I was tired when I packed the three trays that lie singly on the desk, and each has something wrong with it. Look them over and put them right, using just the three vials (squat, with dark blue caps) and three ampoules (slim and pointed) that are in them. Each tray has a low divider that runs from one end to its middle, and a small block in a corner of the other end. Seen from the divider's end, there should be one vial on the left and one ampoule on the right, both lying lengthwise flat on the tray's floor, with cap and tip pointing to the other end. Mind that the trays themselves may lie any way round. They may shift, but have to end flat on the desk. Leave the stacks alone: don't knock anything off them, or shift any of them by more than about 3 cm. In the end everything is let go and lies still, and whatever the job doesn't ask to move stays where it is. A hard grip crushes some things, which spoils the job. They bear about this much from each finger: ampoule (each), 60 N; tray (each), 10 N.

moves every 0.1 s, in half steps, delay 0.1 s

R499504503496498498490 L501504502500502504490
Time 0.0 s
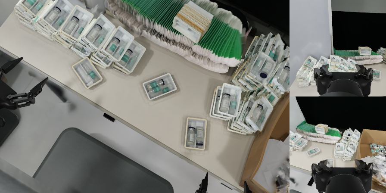C573 R550722266519556580597499477090e493654129 L432719333560525576579499438090e337669211

R499510506494496494490 L503508505500504507490
R496528524480480482481 L513524513502514522481e462520556
R494548536465468470481 L521540522506522536481e453536583
R489556558454450460481 L532552532509534549481
R482566570446436458489e769462605 L535562537507540557481
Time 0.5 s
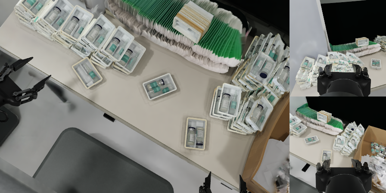C573 R551732270518572567598478498064e515651137 L435728337563539567566519427063e331674228

R484568578444426459495e792428666 L535560542510548562481
R483574576442418463500 L538560542510552562481
R487578578440410467500 L536564544508554563481
R487586578436404469500e679364841 L536566544508556566481
R491590581435396474500e615370866 L534566545504562568481
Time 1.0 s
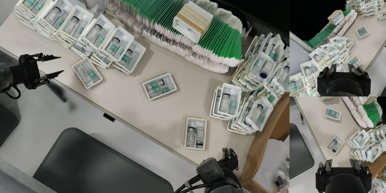C573 R548749283506592539573469561059e562635179 L444745346556572541506546412031e328684275

R494592586435390479500e549386878 L533566546502566569481
R500586577443398483500e499422834 L530566552498568569487e617518679
R500578568452410490500e465460780 L530568549493572572494e650530652
R504550549470444493500 L529560548489562563500e649522624
R505528523485476495500 L524550544488550550500
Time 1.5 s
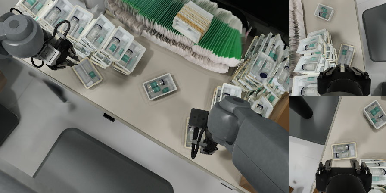C573 R547765298499600502513498599059e571619235 L453761355521597512432523431013e349686317

R500512504494492499500 L508536528490530530500
R503506501 L504520518495514515500
L495510508497504507500e511482521
L500506500e503482517
L496502505
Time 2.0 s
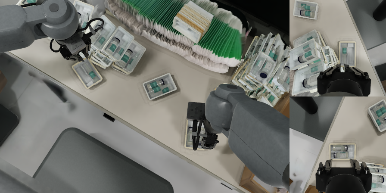C573 R547766299500600500510500599059e569619243 L454766359508600504420509441013e364686328

hold
hold
hold
R494506501 L500504496
R489510502500502500500 L501506490500502500500
R488516503 L502510485
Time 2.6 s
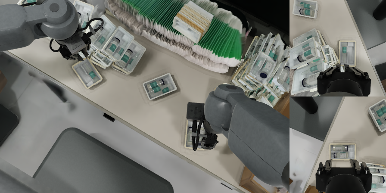C573 R547768298500600500510500599059e569620244 L454766359508600505420509441013e364685330

R488520503 L505512481e500484512
R492524502 L505516485e501482516
R496524500 L500516496
R498522501 L497520499
R497520499 L499524498
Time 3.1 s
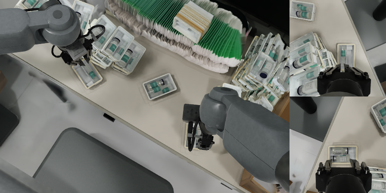C573 R546773299500600500511500599059e568623246 L455769356508600505420509441013e364683331

R497512502501502502490 L500524496
R497506502501502502490 L498524497e504494507
R498502501500502500488 L499518498e504490510
R498500501500502500493 L497514502
R498500501500500500493 L499508503501502502494
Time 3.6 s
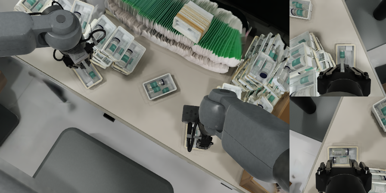C573 R545775299500600500511500599052e568625247 L455775356508600505419509441013e365683331

R500500500500500500493 L500506500500502500494
hold
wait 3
R500492500 L499494498
R500486500 L499486498
R500462500 L499458498
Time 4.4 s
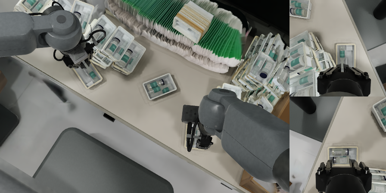C573 R545774299500600500511500599052e568624247 L454775355508600504419509442010e365682332

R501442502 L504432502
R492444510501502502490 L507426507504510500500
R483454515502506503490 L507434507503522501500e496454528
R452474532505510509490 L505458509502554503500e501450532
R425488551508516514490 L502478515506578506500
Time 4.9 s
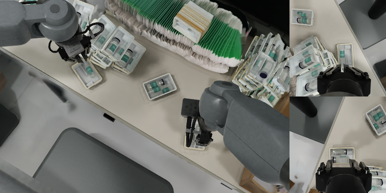C573 R541764301497600501516499599052e568621245 L455760356507600503409508460010e364675336

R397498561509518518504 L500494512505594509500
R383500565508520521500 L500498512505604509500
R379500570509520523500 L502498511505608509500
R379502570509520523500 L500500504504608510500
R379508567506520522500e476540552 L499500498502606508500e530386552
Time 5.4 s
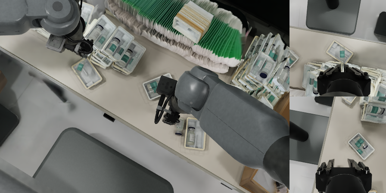C573 R514763318481597511535496594045e567627250 L456760358503600502414501551010e365666341

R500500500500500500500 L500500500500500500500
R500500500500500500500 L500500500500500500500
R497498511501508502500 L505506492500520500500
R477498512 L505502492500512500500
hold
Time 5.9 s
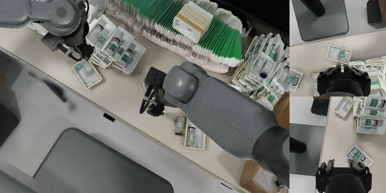C573 R508764321477597513539497592045e565630254 L457761356504600501423502564010e368659345

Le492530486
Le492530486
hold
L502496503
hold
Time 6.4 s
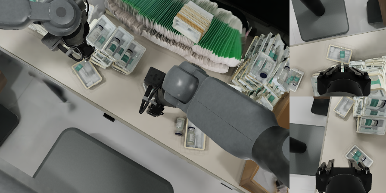C573 R508764321477597513539497592045e565630254 L458760356504600501423502564010e367661344

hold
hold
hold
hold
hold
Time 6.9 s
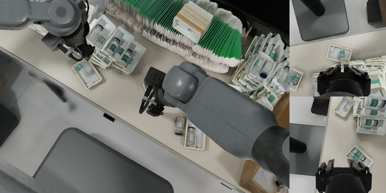C573 R508764321477597513539497592045e565630254 L458761356504600501423502564010e367662344

hold
R503500498500500500521 L498498501500506500500
R509500495499498498521 L498498501500512500500
R534498479496492490515 L500494500501538502500
R556498465495488484500e493454507 L501492502501562502500e572320559
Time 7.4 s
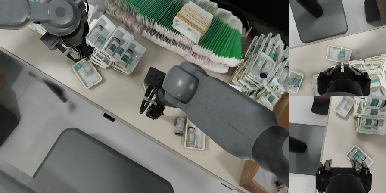C573 R510764320479597512536497593065e565628255 L459761355505600500431503573010e370655345

R578500452492484479500e489442509 L485492509506590506500e597296551
R593500445489480474500 L469498514508608509500e589336527
R585508450488482477500 L459502509506620510500e576374509
R571518459490486480500 L458500505505626511500e575394501
R544518473493490488500 L454500502504628510500e576404493
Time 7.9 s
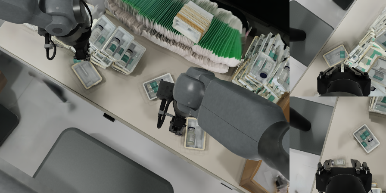C573 R529765308496600502522499598065e563619256 L458760355505600501508498600010e386624352

R526514484496494493500e485488518 L452500502504630510490e571418489
R511506495e487486517 L449500505504604510490
R508502498 L461500505501576509504
L479500504500546504500
L489500505501522502490
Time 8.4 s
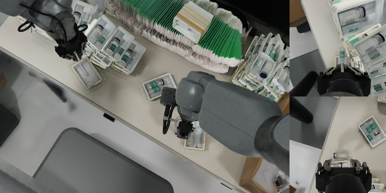C573 R532767306499600500520500598065e561617259 L450760355501600501580499560011e398611351

L492500502500508500490
Re494490509 L496500500498502501504
Re494492509
L498500504500500500490
L498500501
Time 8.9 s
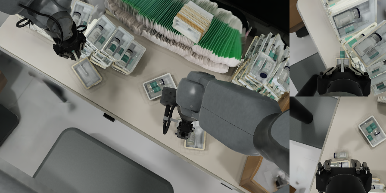C573 R532767306499600500520500598065e560616260 L449760355501600501582499558011e399610350

L498500501500500500504
hold
L500498500500500500490
R494506501
R489512505 L500500500500500500504
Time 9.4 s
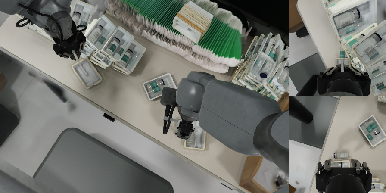C573 R532767306500600500520500598065e560617260 L449760355501600501582499558011e399610350

R487520501
R487524501498498501500 L499500498500500500490
R492526498e486510523
R494528499e486508523 L500500500500500500504
R500526496
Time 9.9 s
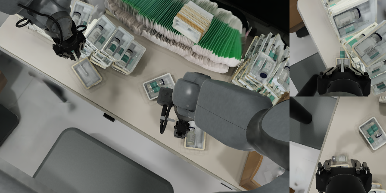C573 R530772307499600500519500598065e558619263 L449760355501600501582499558011e399610350

R498524497 L501500502500500500490
R498516497500500500490
R498508497500500500490 L500500500500500500504
R497504495500500500482
R497504495500500500487e494496506 L500500500500500500490
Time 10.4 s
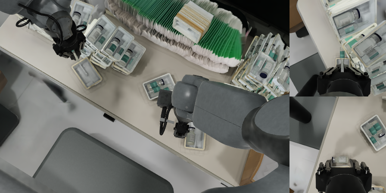C573 R530775308500600500519500598053e557621265 L449760355501600501582499558011e399610350

R497502495498500501491e493496507
R497502495498498501493 L500500500500500500504
R500502496500498500493
R500502496500500500493 L500500500500500500490
R500502496
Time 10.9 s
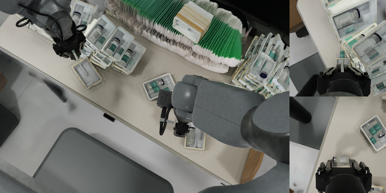C573 R530775307499600501519500598052e557620266 L449760355501600501582499558011e399610350

R500502496 L500500500500500500504
R500502496
R500502496 L500500500500500500490
R500502496
R500502496 L500500500500500500504
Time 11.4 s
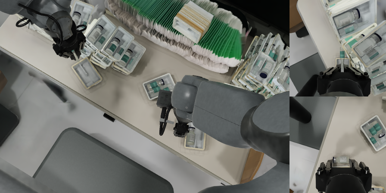C573 R530775307499600501519500598052e557620266 L449760355501600501582499558011e399610350

R500502496
R500496496 L500500500500500500490
R500488496
R501462497 L500500500500500500504
R502438508
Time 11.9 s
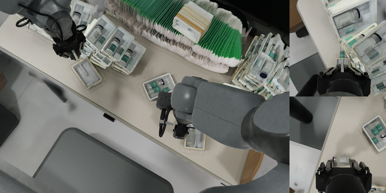C573 R530773305499600499519501598052e556618266 L449760355501600501582499558011e399610350

R493438519501498502490 L500500500500500500490
R484450524501494502490
R453470543501484506504e472478527 L500500500500500500504
R427484557502476511500e461494547
R407492574500470512490 L500500500500500500490
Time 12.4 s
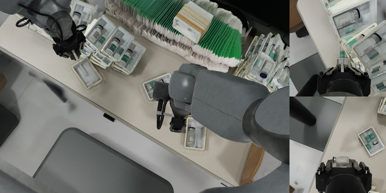C573 R521764311494600498509502600052e553613268 L449760355501600501582499558011e399610350

R396498578501466513490
R389502582502464515504e459542556 L500500500500500500504
R390506577501466513500e462554549
R402512570503472512490 L500500500500500500490
R415516560503476512490
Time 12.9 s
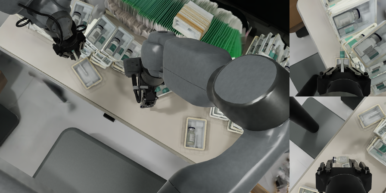C573 R496765329483598495480502598052e544620279 L449760355501600501582499558011e399610350

R450514538502484508504 L500500500500500500504
R472508524502492503500e504540502
R490502511501498502490e515530493 L500500500500500500490
R491498508
R501498506500502500504 L500500500500500500504
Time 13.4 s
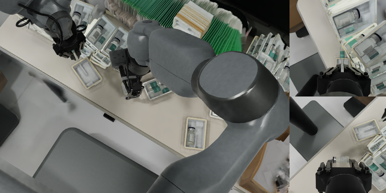C573 R489767333480598494473501596052e541627283 L449760355501600501582499558011e399610350

R500496507
R497496507503500501490 L500500500500500500490
R498498504
R501498502500500500504 L500500500500500500504
R502498503
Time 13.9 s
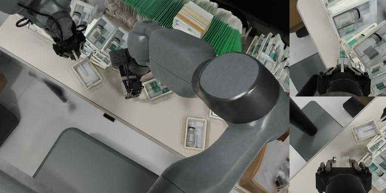C573 R489767333480598494473500596052e541627283 L449760355501600501582499558011e399610350

R499498503500500500490 L500500500500500500490
R498500501
R500500500500500500504 L500500500500500500504
R496506500
R492512498500500500490 L500500500500500500490
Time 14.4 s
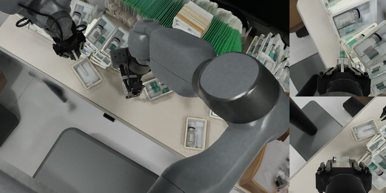C573 R489767334480598494473500596052e541628283 L449760355501600501582499558011e399610350

R488520496
R490524495500500500504e509538495 L500500500500500500504
R495528496e514546492
R497530495498502501490 L500500500500500500490
R500528496
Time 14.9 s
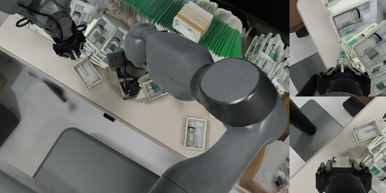C573 R487772334480598495473500596052e542634283 L449760355501600501582499558011e399610350

R501524497500500500504 L500500500500500500504
R501516497e509528492
R502510496500500500490e513528487 L500500500500500500490
R499504498
R501502497498500501504 L500500500500500500504
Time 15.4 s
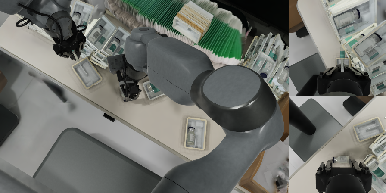C573 R487775333480598495473500596052e543638282 L449760355501600501582499558011e399610350

hold
R502502499500500500490 L500500500500500500490
hold
R502502499500500500504 L500500500500500500504
hold
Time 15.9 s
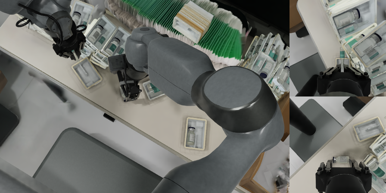C573 R487775333480598495473500596052e543639281 L449760355501600501582499558011e399610350

R500500500500500500490 L500500500500500500490
hold
R500500500500500500514 L500500500500500500504
R500500500500500500507
R500498500 L500498500500500500490
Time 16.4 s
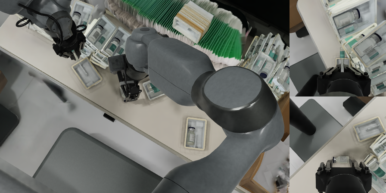C573 R487775333480598494473500596059e543639281 L449760355501600501582499558011e399610350

hold
R500492500e510512489 L500500500500500500504
R500486500e513512487
R497466499 L499502498500500500490
R499446498
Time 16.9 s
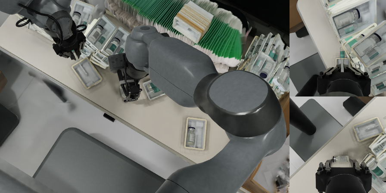C573 R487772333480598494473500596058e545639280 L449760355501600501582499558011e400610350

R510442505502500499500 L503504493499500503504
R522452510502498496500 L507506489
R559476513504494491490 L523514465496500505500
R590490520506490487490e519488481 L535524446495500508490
R621498524506490482481e522490479 L542528434494500509490
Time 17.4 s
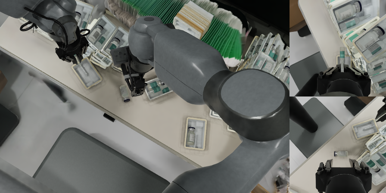C573 R497764335486599496467500595051e548633277 L453762349497600499581503558011e404612350

R627498527507490481481 L540528435494500509504
R616502525506490482481 L528518457496500505500
R601502520505492485481 L518510475498500504500
R564502512504496491482 L506504494499500503490e493516504
R535502507501498494487 L506502499e485516507
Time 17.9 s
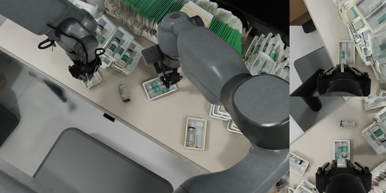C573 R522764340499600499460500592020e551631274 L458766339491600495581510557011e413617350

R512500504501500497494 L503502501499498498504
R507500503
L503500501500500500490
hold
L501500502502500499504
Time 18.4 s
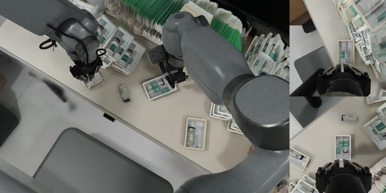C573 R524764340500600500460500592014e551630274 L458766339492600495581510558010e411619351

hold
hold
L500500500500500500490
hold
R492506498 L494506506500500500504
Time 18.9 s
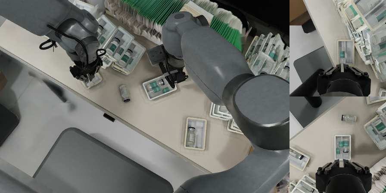C573 R524764341500600500460500592014e551631274 L458766339492600495581509558010e411620351

R483512496 L490512513
R479520492 L486520516
R480526491 L486524516500498500490
R489528493 L491526508
R495528496 L494526506500500500504
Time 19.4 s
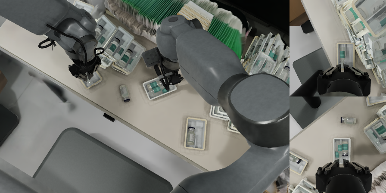C573 R521768340500600500460500592014e550632275 L457770342492600495581509558010e410622351

R501526497 L497524502
R501524497 L498522501e495526503
R500518496498498501493e504522495 L498514501501500502490e490522504
R498510497498498501493e506518494 L499508498
R498504497499502503495 L503502501500498500504
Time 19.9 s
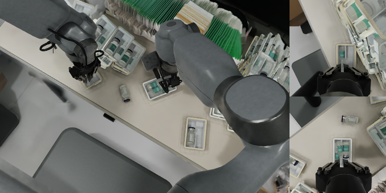C573 R520772340500600500459500591010e550636276 L456775342492600495581509558010e410627352

hold
R501504497
R499504498 L499500498500500500490
hold
L500500500500500500504
